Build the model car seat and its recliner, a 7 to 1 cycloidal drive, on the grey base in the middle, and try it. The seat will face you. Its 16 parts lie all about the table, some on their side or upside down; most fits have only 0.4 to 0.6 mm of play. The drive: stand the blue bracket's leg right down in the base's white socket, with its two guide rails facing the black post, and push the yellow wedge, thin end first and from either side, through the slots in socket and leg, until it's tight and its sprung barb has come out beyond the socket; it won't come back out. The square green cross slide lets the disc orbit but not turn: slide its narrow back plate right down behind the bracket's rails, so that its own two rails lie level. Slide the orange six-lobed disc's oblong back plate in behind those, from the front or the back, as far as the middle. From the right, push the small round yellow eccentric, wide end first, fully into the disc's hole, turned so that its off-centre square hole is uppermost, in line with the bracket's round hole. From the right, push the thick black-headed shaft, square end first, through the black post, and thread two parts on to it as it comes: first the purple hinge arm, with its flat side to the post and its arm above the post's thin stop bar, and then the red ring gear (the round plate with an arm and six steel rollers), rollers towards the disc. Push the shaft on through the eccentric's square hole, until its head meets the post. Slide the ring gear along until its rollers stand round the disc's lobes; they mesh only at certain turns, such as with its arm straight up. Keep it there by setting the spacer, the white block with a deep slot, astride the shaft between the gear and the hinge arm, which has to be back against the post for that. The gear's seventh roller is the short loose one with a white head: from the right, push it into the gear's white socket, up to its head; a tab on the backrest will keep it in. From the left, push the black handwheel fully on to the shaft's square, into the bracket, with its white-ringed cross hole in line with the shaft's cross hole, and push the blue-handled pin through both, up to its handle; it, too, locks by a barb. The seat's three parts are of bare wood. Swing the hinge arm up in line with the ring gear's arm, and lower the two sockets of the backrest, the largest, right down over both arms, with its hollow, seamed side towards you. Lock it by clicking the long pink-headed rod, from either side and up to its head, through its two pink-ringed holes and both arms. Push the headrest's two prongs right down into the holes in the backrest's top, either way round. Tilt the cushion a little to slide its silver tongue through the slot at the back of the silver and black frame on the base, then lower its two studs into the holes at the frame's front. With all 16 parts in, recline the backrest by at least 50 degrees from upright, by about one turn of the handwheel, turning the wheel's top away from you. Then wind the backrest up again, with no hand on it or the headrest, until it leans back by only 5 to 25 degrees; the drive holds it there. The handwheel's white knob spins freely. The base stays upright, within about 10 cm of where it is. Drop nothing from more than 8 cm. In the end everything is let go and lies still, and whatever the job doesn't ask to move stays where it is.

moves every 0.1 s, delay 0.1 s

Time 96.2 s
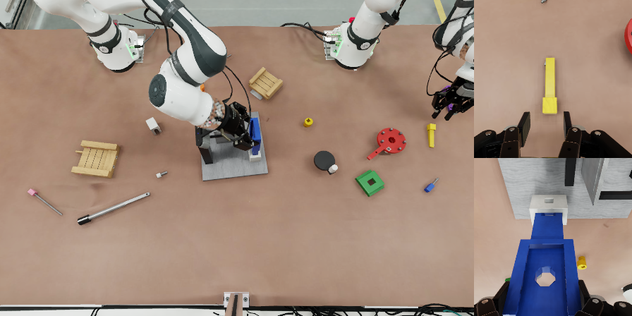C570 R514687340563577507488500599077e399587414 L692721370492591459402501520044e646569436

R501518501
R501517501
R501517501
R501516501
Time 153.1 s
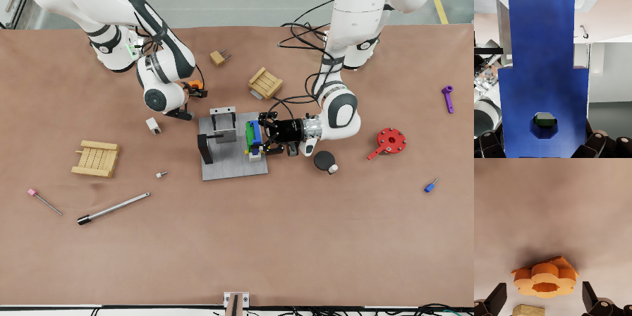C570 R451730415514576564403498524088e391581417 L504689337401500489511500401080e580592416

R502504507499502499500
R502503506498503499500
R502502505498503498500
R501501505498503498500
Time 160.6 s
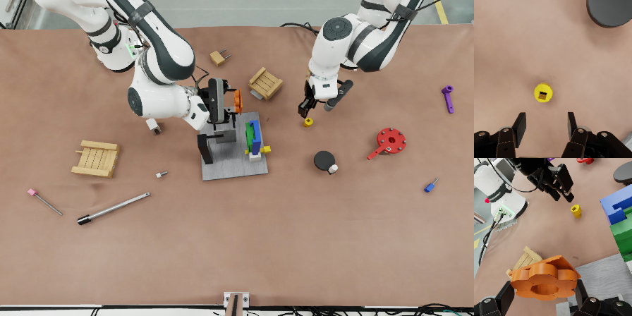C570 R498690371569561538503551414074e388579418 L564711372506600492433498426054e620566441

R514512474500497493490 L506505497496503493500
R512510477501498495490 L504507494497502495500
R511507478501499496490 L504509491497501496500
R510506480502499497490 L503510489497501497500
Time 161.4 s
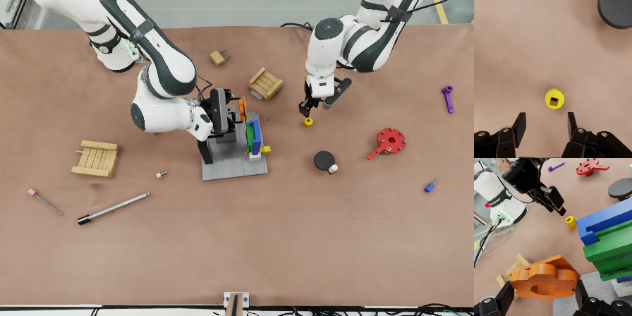C570 R502691364572558538508548413074e390583412 L567715374512599490432501427054e618566441

R502513487 L497506489497501499500
R502512488 L497504489497501499500
R502512489 L497503489
R501511489 L497503489
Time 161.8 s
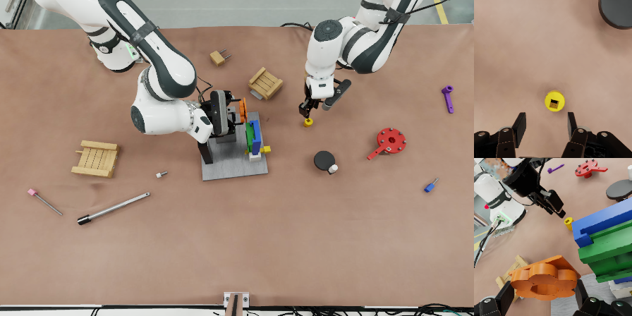C570 R502691363573557538508549413074e390584410 L567716374512599490431501427054e616566441

R501512490 L497503490
R501510492 L498502491
R501506495 L498501493
R501502498 L499499495
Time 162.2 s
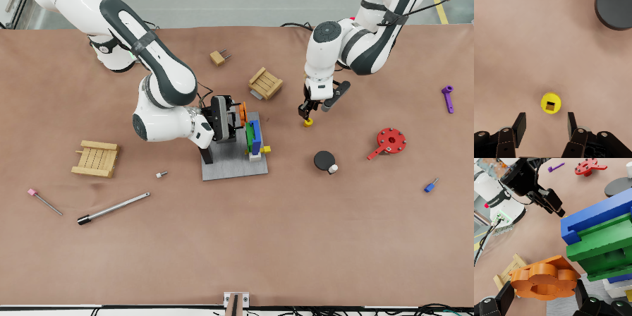C570 R503694360572556540509550414074e391587408 L567717373512599488431500428054e614566440

L499499497
R500496502
R499497503
R499497503
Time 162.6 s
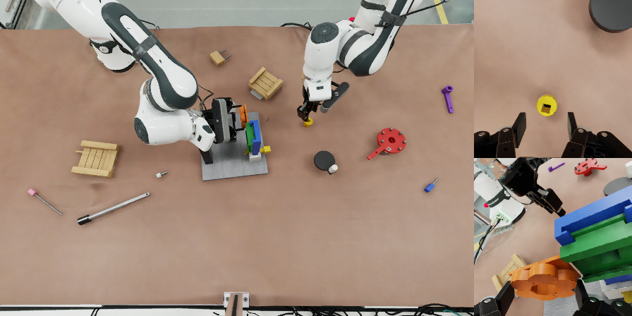C570 R503695359572556541510550414074e391588406 L566717371513598487431500428054e612567440

R499498503
R499498503
R498498503
R498498503
R498498502
R498498502
R497499502
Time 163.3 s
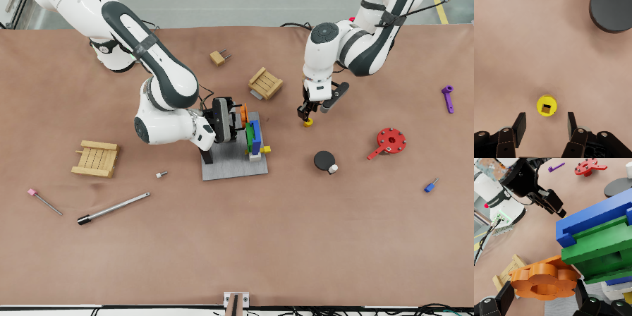C570 R503694359572556541510550414074e391588407 L566717371513598487431500428054e612567440

R497501502
R497502502
R498502501
hold
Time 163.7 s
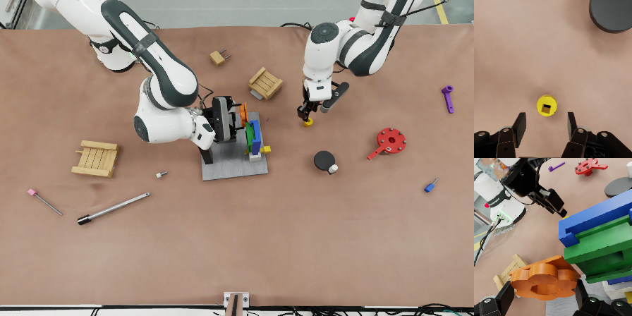C570 R503694360572556541510550414074e391588407 L566717371513598487431500428054e612567440

hold
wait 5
R500501499499501500490
R500501499
R500501499
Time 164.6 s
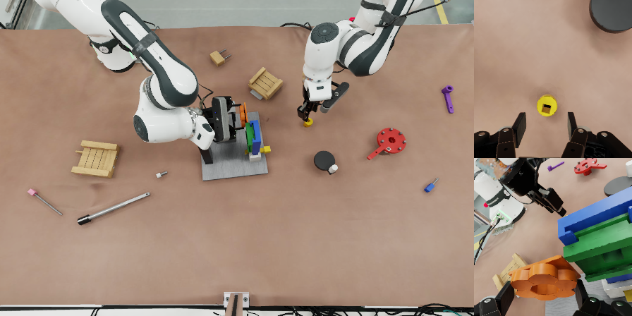C570 R503694360572557540509550414074e391588407 L566717371513598487431500428054e612567440

hold
R501500499
R501500498
R501500498
R501500498
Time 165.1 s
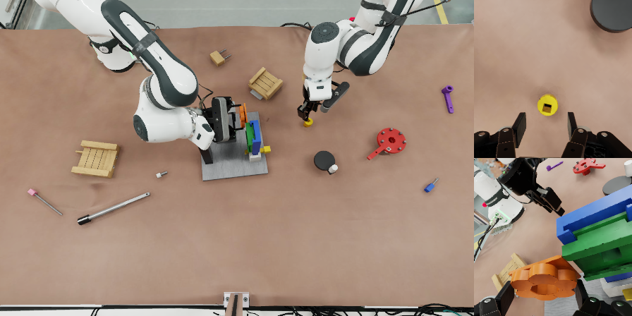C570 R503694360572557540509549413074e391587407 L566717372513598487431500428054e613567440

R501500498
R501500498
R501500498
R501500498
R501500499
R502499499
R502499499
R502499499
R502499499
R502499499
R502499499
R502499499
R502500499
R501500499
R501500498
R501500498
R501501497
R501501497
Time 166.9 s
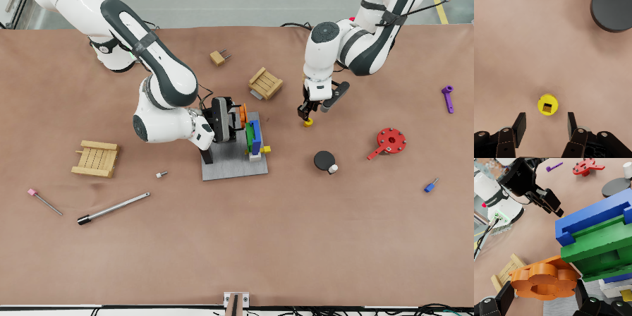C570 R503694359572557539509549413074e391587407 L566717372513598488431500428054e613567440

R501502496
R501502496
R501503496
R501503495
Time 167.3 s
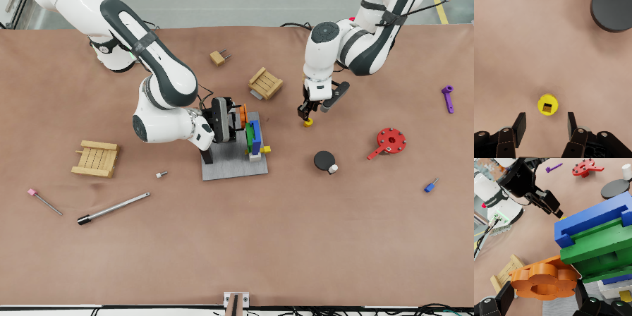C570 R503693358572557539509549413074e391588407 L566717372513598488431500428054e613567440

R501503494
R501503494
R501503494
R501503494
R501503494
R501503494
R501503494
R501504494
R501504494
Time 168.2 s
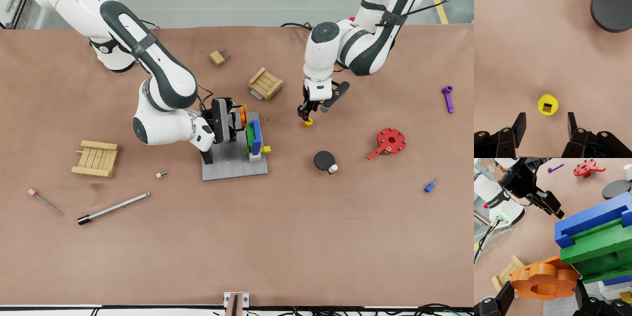C570 R503693358572556540510549414074e391588407 L566717372513598488431500428054e613567440

R500503494
R500502495
R500500502
R500500508
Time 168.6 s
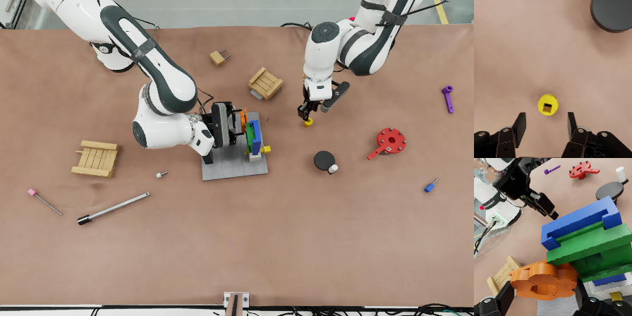C570 R503694355573557539509549413074e392590405 L566717372513598488431500428054e613567440

R499500510
R499499509
R499500509
R498500507
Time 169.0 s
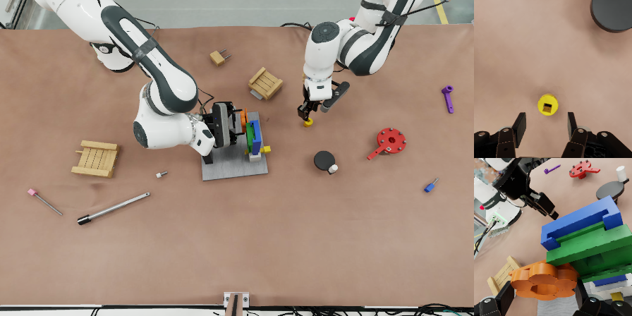C570 R504694355572557539509549413074e392590405 L566717372513598488431500428054e613567440

R498500506
R498500506
R499499500
R500499494
R501499487
R502499481
R503499474
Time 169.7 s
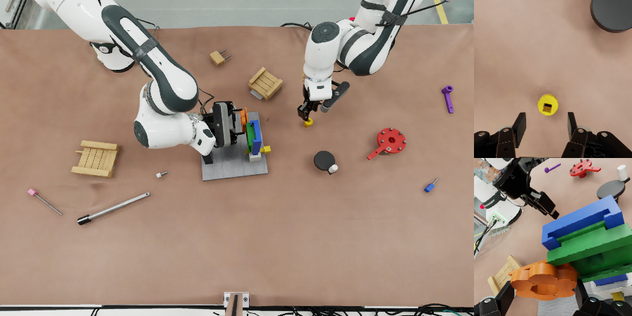C570 R503694355572557540509549413074e392590405 L566717372513598488431500428054e613567440

R504499467
R505500470
R505500467
R504500467
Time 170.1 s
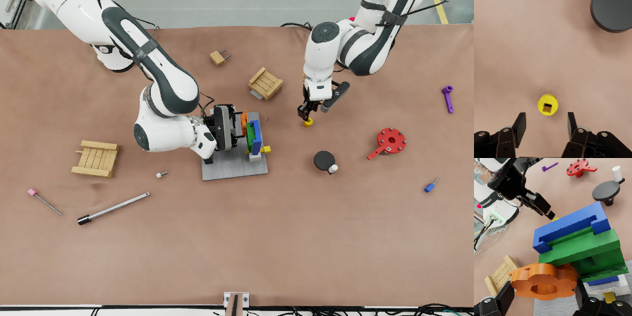C570 R504694352571559539508549413074e392591404 L566717372513598488431500428054e613567440

R504500469
R504500473
R503500475
R503500476
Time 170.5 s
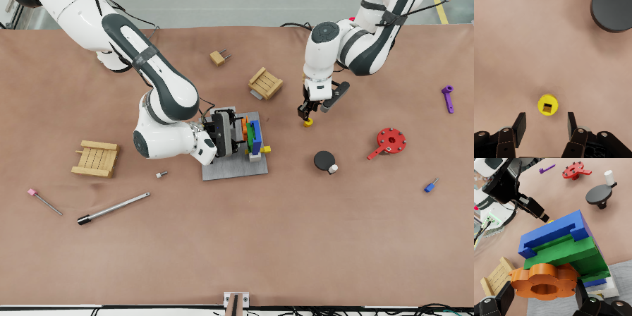C570 R504694347571558539508549413074e393594402 L566717372513598488431500428054e613567440

R503500476
R503500478
R503500478
R503500478
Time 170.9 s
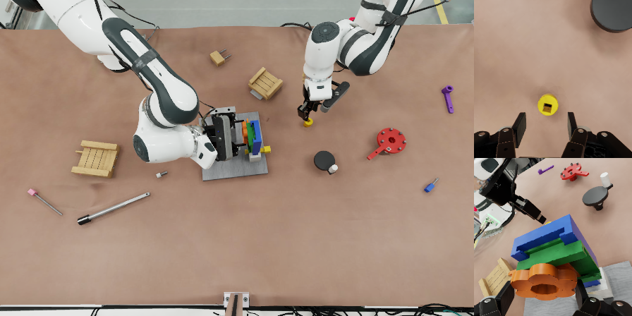C570 R505694344571558539508549413074e393596400 L566717372513598488431500428054e613567440

R502500481
R502500483
R502500485
R502500486
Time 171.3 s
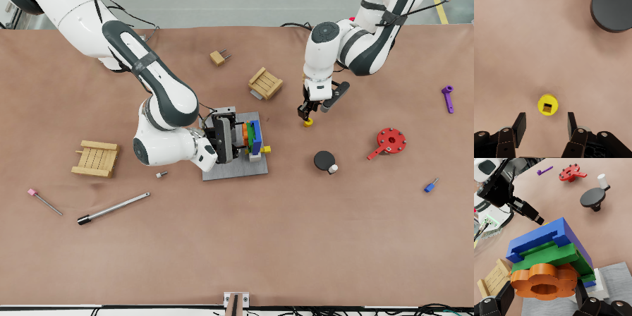C570 R505694343571558539508549413074e393597399 L566717372513598488431500428054e613567440

R502500486
R502500488
R502500490
R502499494
